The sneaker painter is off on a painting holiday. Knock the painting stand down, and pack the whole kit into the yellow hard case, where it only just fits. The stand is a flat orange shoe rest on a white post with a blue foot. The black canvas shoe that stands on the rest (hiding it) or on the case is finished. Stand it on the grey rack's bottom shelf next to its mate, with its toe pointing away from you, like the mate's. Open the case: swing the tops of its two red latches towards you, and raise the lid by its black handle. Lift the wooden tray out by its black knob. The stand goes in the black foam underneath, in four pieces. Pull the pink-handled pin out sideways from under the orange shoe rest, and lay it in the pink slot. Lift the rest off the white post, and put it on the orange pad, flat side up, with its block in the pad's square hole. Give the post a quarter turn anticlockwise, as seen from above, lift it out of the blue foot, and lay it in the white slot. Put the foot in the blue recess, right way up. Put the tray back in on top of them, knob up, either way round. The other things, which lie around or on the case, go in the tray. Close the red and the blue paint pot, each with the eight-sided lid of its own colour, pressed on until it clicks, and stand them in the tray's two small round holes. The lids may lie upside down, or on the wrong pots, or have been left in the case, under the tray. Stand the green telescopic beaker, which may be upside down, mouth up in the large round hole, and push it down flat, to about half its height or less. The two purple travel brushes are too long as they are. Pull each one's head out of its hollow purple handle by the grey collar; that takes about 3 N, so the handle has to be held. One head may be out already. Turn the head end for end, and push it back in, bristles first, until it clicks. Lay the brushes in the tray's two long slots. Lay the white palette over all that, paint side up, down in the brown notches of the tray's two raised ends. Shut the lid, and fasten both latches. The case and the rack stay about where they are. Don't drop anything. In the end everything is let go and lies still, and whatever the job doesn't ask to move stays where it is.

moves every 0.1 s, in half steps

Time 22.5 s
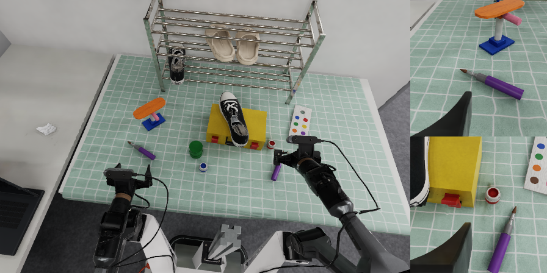C559 R582683344503572569600498497100 L442695333503538592600504496100

R460484545496494499500
R458492545496494499500
R452494551494492498500
R442496560492490497500
R456496546494492498500
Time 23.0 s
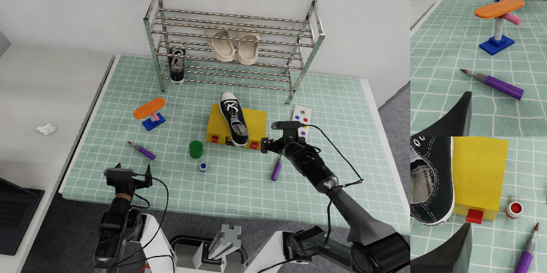C559 R572682354500575566600498503100 L442695333503538592600504496100

R457498544494492498500
R449498548494492500500
R439498559494490500500
R453498543496492501500
R453498543494492498500
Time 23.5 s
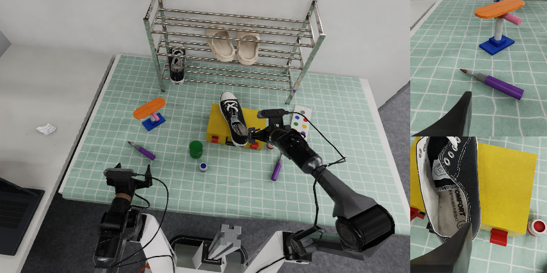C559 R562682364496578563600498508100 L442695333503538592600504496100

R449498548492490497500
R439498559492488499500
R454498541494490500500
R452504538494490500500
R450508537494490498500
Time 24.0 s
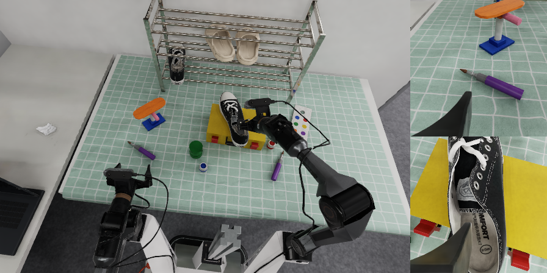C559 R552683374493581559599498515100 L442695333503538592600504496100

R448508539494490498500
R454508534494492500500
R468504523496494501500
R474508514496494499500
R478512509498494499500
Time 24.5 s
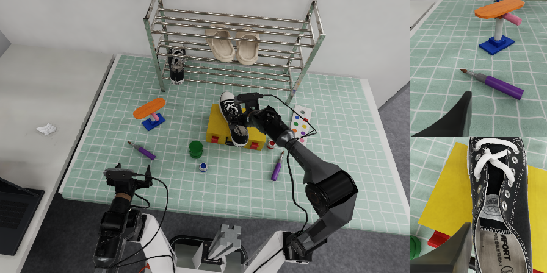C559 R544685379490583556598499519100 L442695333503538592600504496100

R478512507
R480510508498496499500
R480506510
R482506508499496502500
R483508507
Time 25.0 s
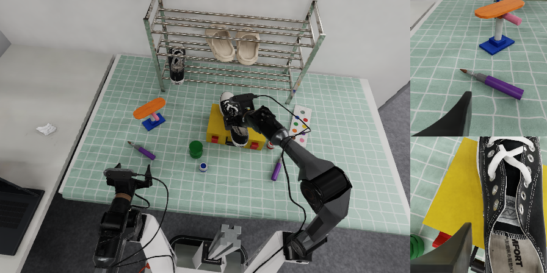C559 R541688380490584554598498521100 L442695333503538592600504496100

R485506507499496502500
R489500507
R492496506
R494494506
R494494506
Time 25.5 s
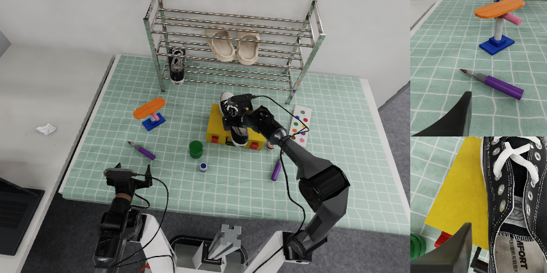C559 R540689380489584553597499522100 L442695333503538592600504496100

R496494505
R497496503
R497498503
hold
hold
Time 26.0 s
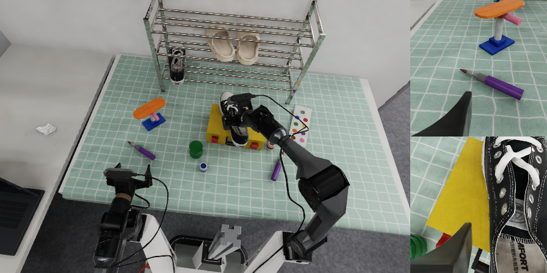C559 R539689381488584553597499523100 L442695333503538592600504496100

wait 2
R500514506
R502528511
R503528510
R504534506
R505534504
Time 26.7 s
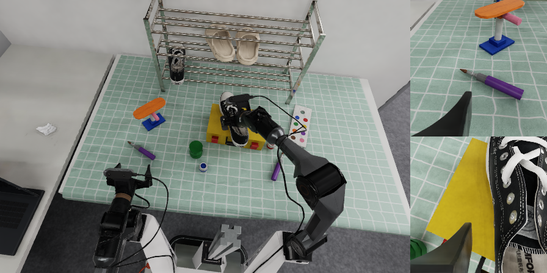C559 R538692383487583554597500524100 L442695333503538592600504496100

R506534506
R509532505
R509528505
R511526504499504497500
R511524504
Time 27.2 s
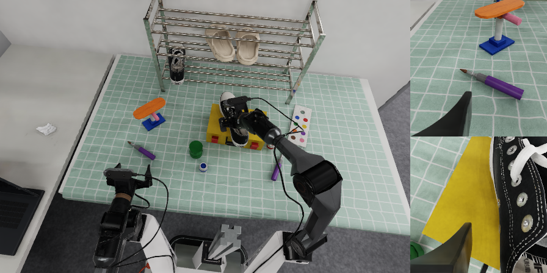C559 R537696384486583554597500525100 L442695333503538592600504496100

R513524505
R512520502
R513514500
R513512498
R513510498
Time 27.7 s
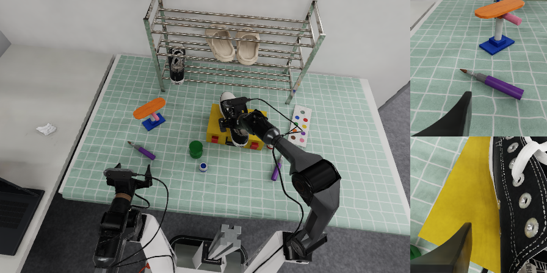C559 R537698384487583554597500524100 L442695333503538592600504496100

R513510498499502497460
R513510498499502497460
R506508496499502497460
R499506496498502499460
R499506496498502499460
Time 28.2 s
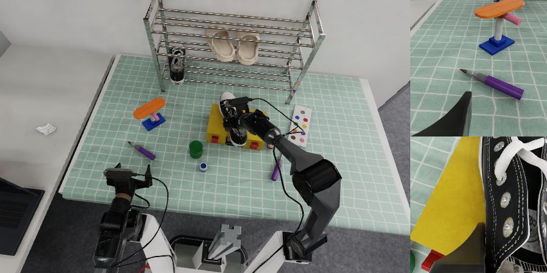C559 R539698385488583555597498523076 L442695333503538592600504496100

R499506496498500499460
R499506496
R501506496
R501506496
R501504496
R501504496
R501504496
R501504496
R501504496
R501504496
R501504496
R501504498
R501504498
R501504498
R501504498
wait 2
R498486495498504499490
R494468494500508500490
R487468489499524502490
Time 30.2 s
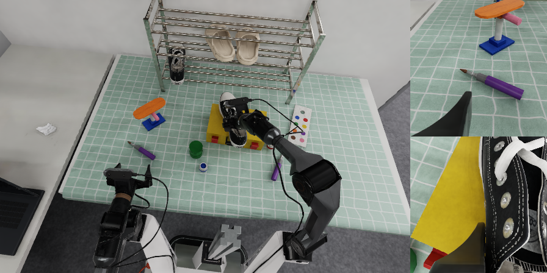C559 R538698384490584554598498520076 L442695333503538592600504496100

R483470489503538503490
R481470493507546505490
R481470500511550506490
R482470502511552506490
R480470503510552508490
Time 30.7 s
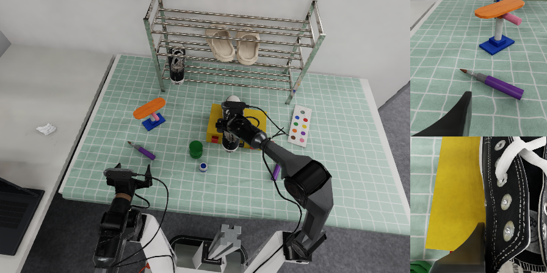C559 R535698378508585553599498488075 L442695333503538592600504496100

R480472503511548506490
R482476504511544506490
R486474510511530506490
R489480513511516504490
R490486516509506503490
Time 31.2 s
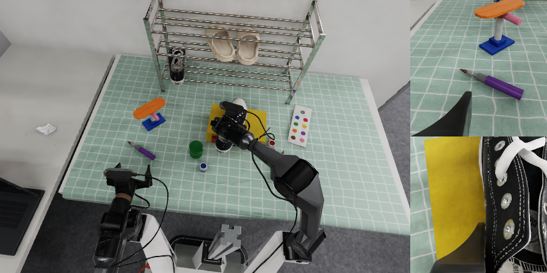C559 R533698377520584551594498466075 L442695333503538592600504496100

R489492517508502503490
R489496517506502502490
R489500517
R489500517
R490498516
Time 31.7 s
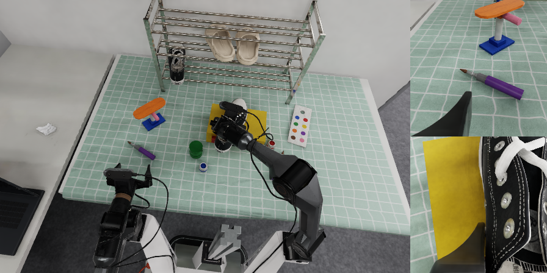C559 R533698377521583551593498464075 L442695333503538592600504496100

R492498516
R492498516
R492498516
R492498516
R493498514
R492500512
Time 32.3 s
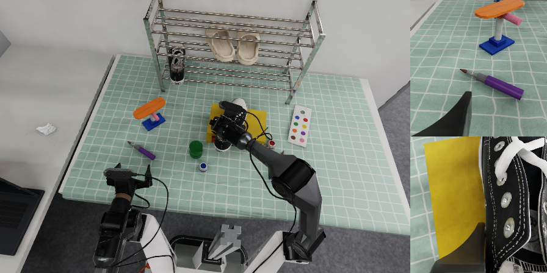C559 R533698377522583551593498464075 L442695333503538592600504496100

R493500508
R494500504
R494500504
R494500504
R495500502
R495500502
R497500501
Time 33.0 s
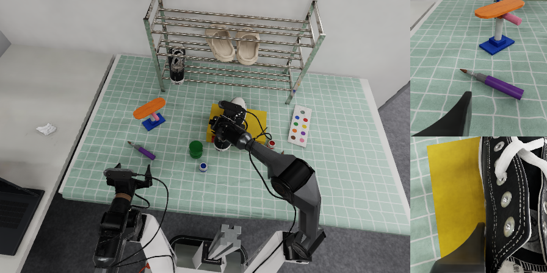C559 R532698378522582552593498464075 L442695333503538592600504496100

R497500501
hold
hold
R498500499499500502525 L511490510498500487500
R498500499499500502525 L522478523497500473500
R498500499498500499521 L529462544499498461500
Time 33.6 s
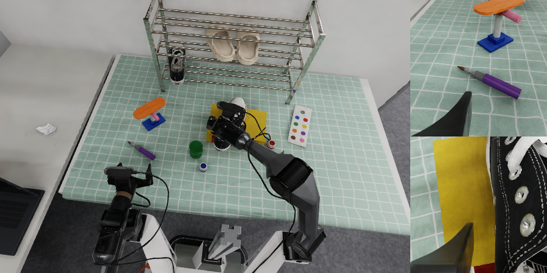C559 R530700379519583552594500466098 L443695335504541591600498496100

R510488495 L533446561504496455500
R513460492503504499500 L529442574510494455500
R510438489504504501500 L522440580514492456500
R506436489506502502500 L514450567515492465500
R504420484504496499500 L512466568510492467500
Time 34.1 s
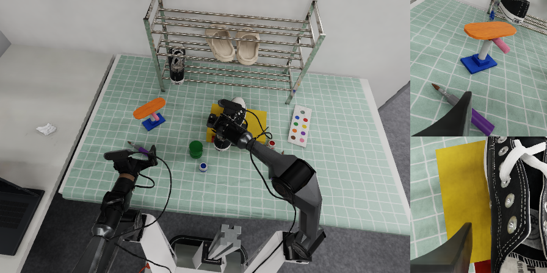C559 R531695378519582553594502465099 L447687348509536593596472501100

R502410477501490496500 L512482572504492465500
R502420475499490496500 L510488561503494469500
R505438481500478494500 L527488537501496473500
R511458487499466491500 L541490517502500477500
R512474491499472491500 L536494507499500485500
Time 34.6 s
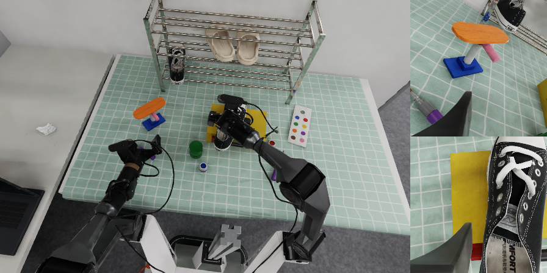C559 R531684375514582555598498478099 L452686355514535593589455503100

R510482495499470491500 L545498504497496478500
R510484497499468491500 L563502501495496473500
R510484497501470492500 L557502501494494475500
R510482497501468492460 L559502502494492470500
R510482497501466492460 L570502500494494468500
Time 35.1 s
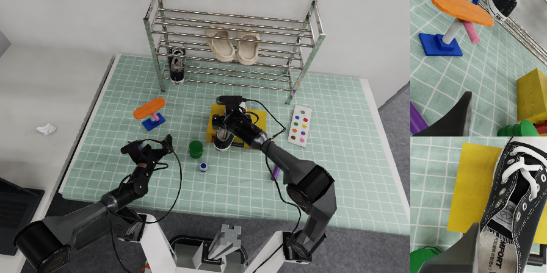C559 R532684375507583555600492499075 L465688355520536591579440506100

R509482499501470492460 L566500500496498471500
R509482499501468492460 L568500499494496468500
R510480497501466492460 L575502497493498466500
R510482497501468492465 L569502497494498468500
R510482497501468492481 L571502498493498466500
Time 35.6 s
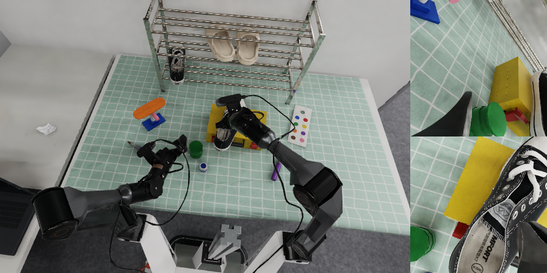C559 R533682375499584554597487522001 L479690354527536589565425511100

R510482497501464492500 L577502498493498466500
R510484497501470492500 L571500498496498471500
R510484495501468492500 L575500497496500469500
R511484493501464492500 L580500497495500466500
R510486495502468494500 L572500496496500471500
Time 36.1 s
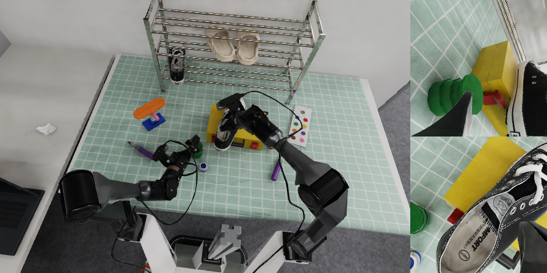C559 R534682374491585552588483544000 L493692354533535588547413516100

R510486495503466492500 L577498494494502468500
R513488494501466492500 L583500494495502466500
R513488494501470492500 L574500495496502471500
R515492493501468492500 L579498494496502469500
R519494490501464492500 L583500494497502467500
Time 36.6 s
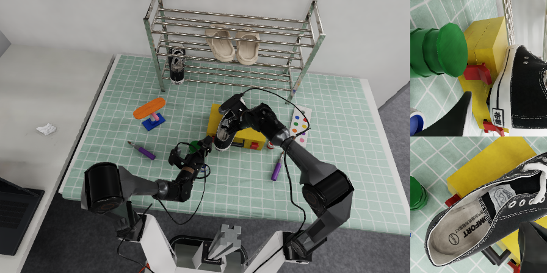C559 R536682373485587548575479562000 L508693353539531586528406521100

R516494491500468494500 L574498495497502471500
R520498490500464494500 L566498494497502473500
R526504488501460492500 L561498494498502476500
R538520482500454489500 L544498495500502483500
R548530479500452487500 L527496495501502490500
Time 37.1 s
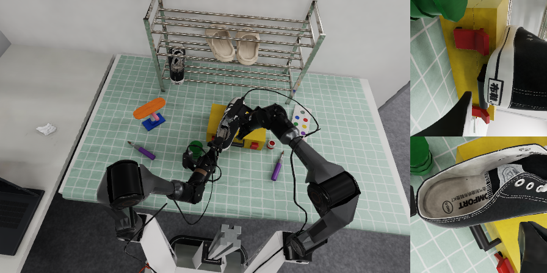C559 R541685371479589541557477579000 L518694352544528586513404524100

R555540477501454490500 L514494497
R557544476501456490500 L510494497
R547534481503466492500 L510494497
R542530483502468494500 L510494497
R540526484504472495500 L507496498
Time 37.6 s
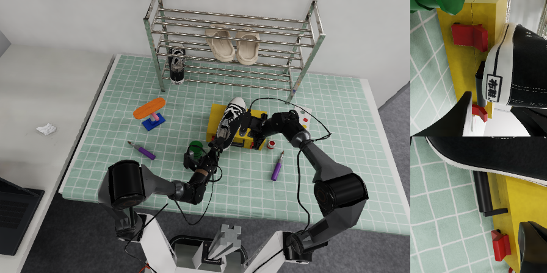C559 R551695367474591532532477592000 L519694352544527586512404524100

R537524486503474497500 L505498498
R530518487503478497500
R520506492503486499500
R512506496503490499500
R509510499503494499500
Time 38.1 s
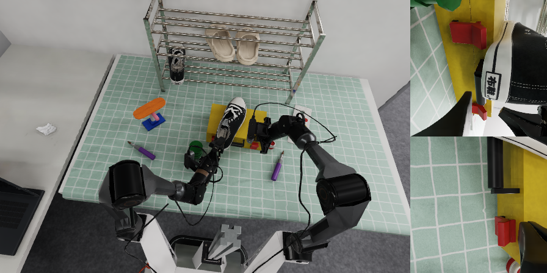C559 R557701365472592529518476595000 L520694352545526585512403523100

R507512498
R507514498500496500500
R507516498
R507518498
R507518498500496500500
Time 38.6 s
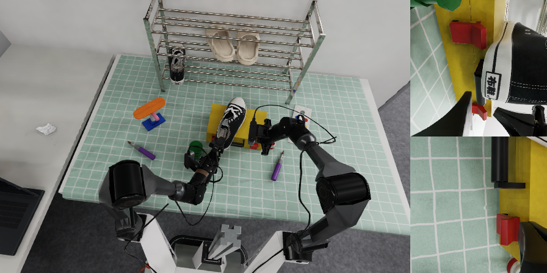C559 R558704365472592528515475596000 L520694352545526585512403523100

R504512499
R503506499
hold
hold
hold
L501506515
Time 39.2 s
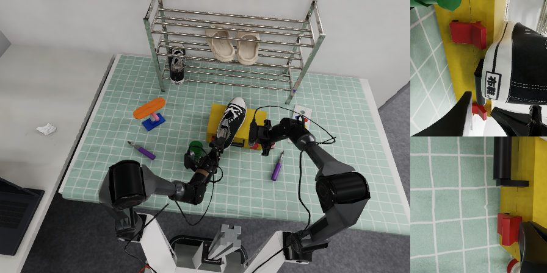C559 R559705365472592528514475596000 L520694352545526585512403523100

L502510530497498501500
L503510527
L505510527
L508514524
L510514525
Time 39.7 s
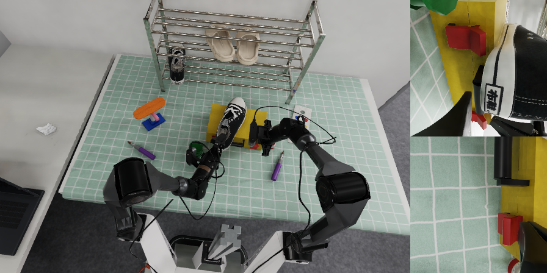C559 R559705365471592528514475596000 L522695357544526586511403523100

L509512522
L506512519
L507512517
L507512517
L507512517
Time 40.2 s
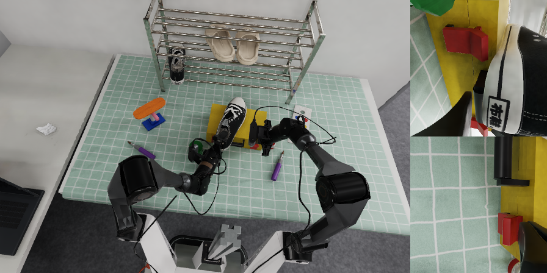C559 R559705365471592528514475596000 L523696360544526586512403523100

L504510512
L502508507
L499506504
L499506504
L499506504
L497506501497500501460
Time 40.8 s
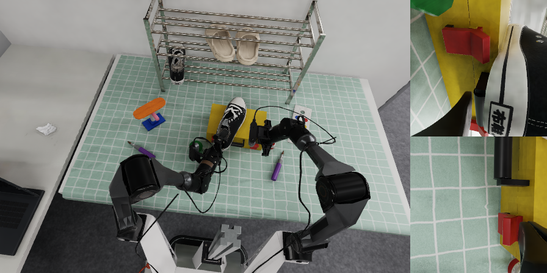C559 R559705365471592528514475596000 L524697361545526586512404523093

L497504501497500501460
L499504502499500502460
L497500501500500500460
L497500501500500500460
L497500501500500500460
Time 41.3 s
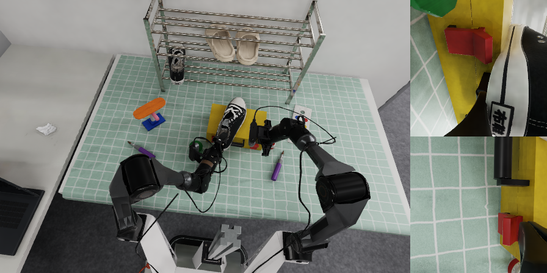C559 R559705365471592528514475596000 L524697361545527585512404524075

hold
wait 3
R501508498 L497478501
R503518499 L497456501
R502522501498502499500 L486452527502496501490
R502524505 L476452555504494499490
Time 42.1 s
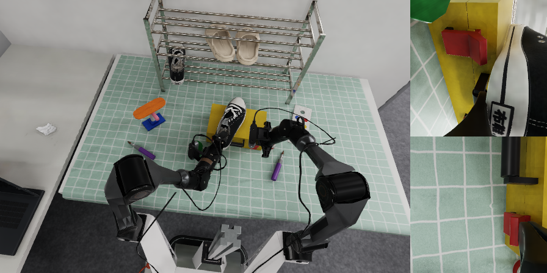C559 R559707364471592527514476596000 L523696363544531584514405527075

R502522507 L471454568507492498490
R502516505 L466458577510490497490
R501514503 L469460580510490497490
R501512503 L470462585510490495490
R502512501 L481464563510494495490
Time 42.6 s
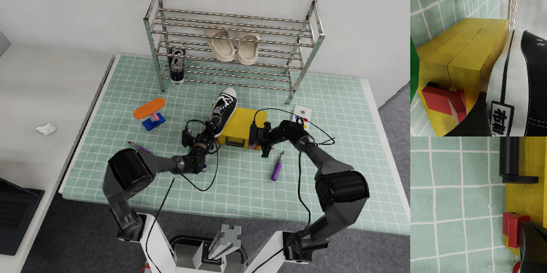C559 R559708364471592528515475596000 L515695377538533586513406530075

R502510501 L481464563512494496490
R502510501 L479464571512492496490
R500510500 L477464583512492496490
R500508500 L481464565512492496490
R497508490 L478466567513492494490
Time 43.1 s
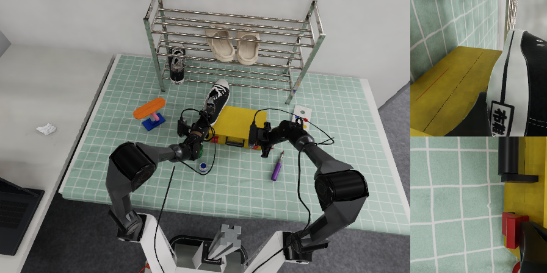C559 R559709365472592528515475596000 L509695390534533588512406531075

R495508483 L476468574512492496490
R492508476 L474466584514492497490
R492504480 L481466565514494497490
R493506478 L479468565514492497490
R492508476 L476470572512492496490
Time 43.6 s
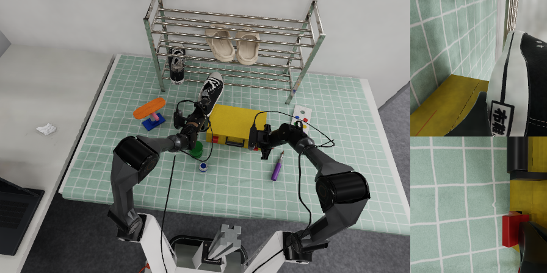C559 R559710363472591529516474595000 L504697402530533590510406531075

R491510471 L471470585512492496490
R492510476 L477470564511494498490
R493506483 L476472566511492498490
R494502492 L476470574512492496490
R495500496 L469472587512490496490
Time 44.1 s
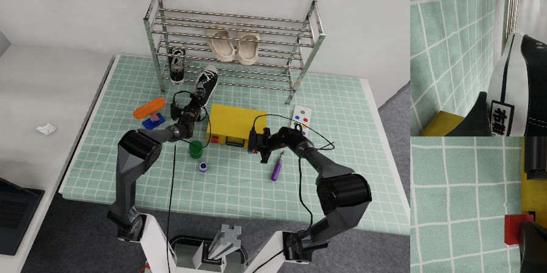C559 R559711360472592528516476596000 L499698415526533591509405531074

R497500497 L475472563512492496490
R499482497 L483472566511494498490
R499464497 L488472574511494498490
R501454498 L491474579511496500490
R475442510 L492478586509496499490
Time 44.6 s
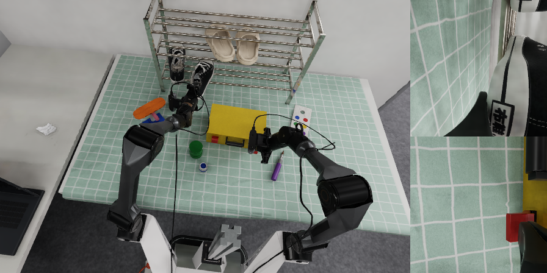C559 R558709359472592526516477596000 L495700429522531592507405530074

R448436520 L500478589509496499490
R446444521 L505478574509498499490
R438460520 L506484549509498499490
R429478521 L504492529507498498490
R423486525 L503498522507500498490
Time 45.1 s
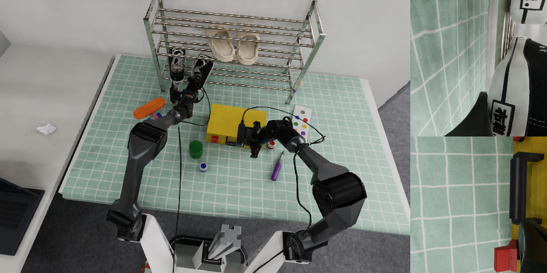C559 R546703362472592526515477596000 L496701440522530593507404529074

R416486527 L503494516507500498490
R415484529 L500492511505498498490
R418484528 L500492506
R423484525504500501500 L501492504
R432482524 L501492504
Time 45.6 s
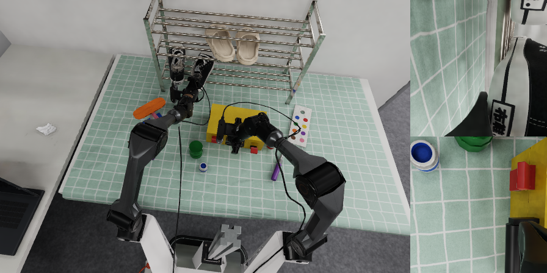C559 R529703366472592526514477596000 L496701441522529593507404528074

R441482521 L501492504
R453482519 L501492504
R462482516 L501494504
R474482512 L501494503
R480488514 L502494501
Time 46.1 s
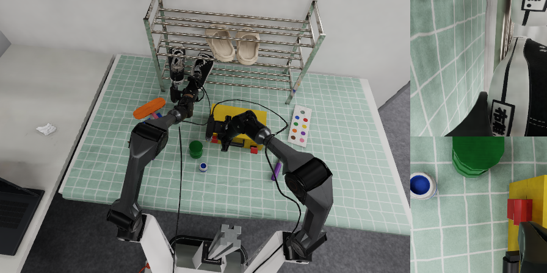C559 R520703368472592526514477596000 L496701442521528594506404527074

R486492514 L502494501
R486494516 L500494500
R486494516 L500494500
R485492518506502502500 L500494500
R485492518506502502500 L500496500
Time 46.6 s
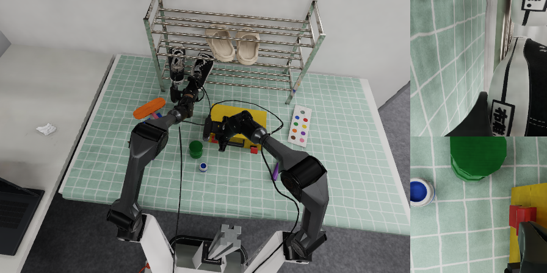C559 R518706369473593525515478597000 L496701442521528594506404527074

R488486517508502503500 L500496500
R490482516508500503500 L500496500
R493482514508500503500 L500496500
R495482515508500503500
R495482515508500503500
R493482514508500503500
R493484513506500502500
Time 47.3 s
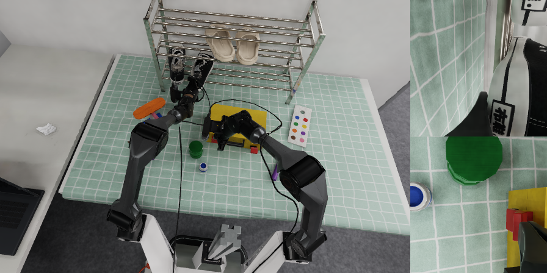C559 R517705370472592527515477596000 L496701442521528594506404527074

R497488509
R499494504
hold
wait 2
R502508501 L500492500502496501490
R505516504 L502484501502490501490
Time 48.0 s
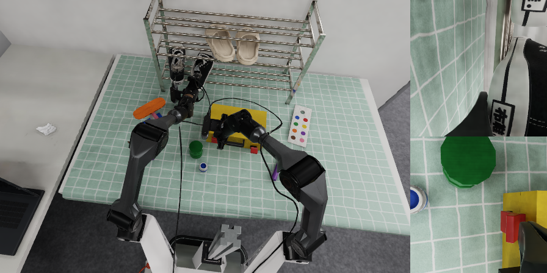C559 R517704371472592528515475596000 L496701442520528594506404527074

R504524506 L499486502500484500490
R504532501 L497490503500478500490
R504528499 L496496505502482501490
R505518498 L496500505504486501490
R505510498 L499500504501494503527
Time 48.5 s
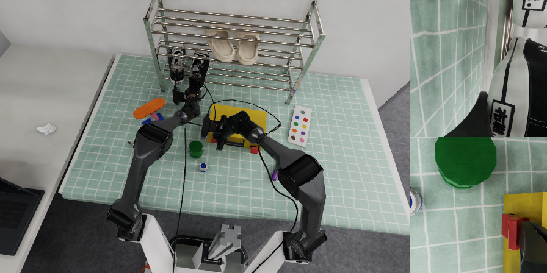C559 R517708372472592529515475596000 L496701442509528596502404528076

R505508498 L501498503501498503527
R506508496 L501502503499500502521
R505508498 L507514498495504502500
R505508498 L510518497495506502500
R504506495 L510520497495506502500
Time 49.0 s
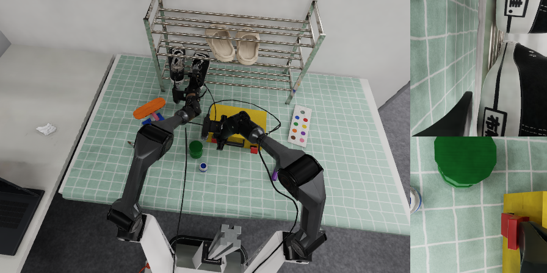C559 R517708372472591529515474596000 L495698443506524597501403524099

R504506495 L510518497493506502500
R499508485 L508518496495504502500
R495510473 L506516496495504502500
R492512463 L499510472
R491516461 L494510447
